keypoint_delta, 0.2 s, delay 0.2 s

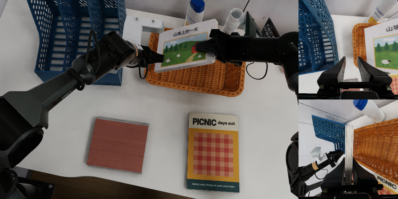R 140 725 374, -76 56 32, 56 82 -9, 14. L -31 784 380, 17 91 38, 98 -10 -19, 32. Camera 937, 0 95 31, 100 0 0

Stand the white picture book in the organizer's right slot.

R512497504513515507498492509 L492492504507497504498502500
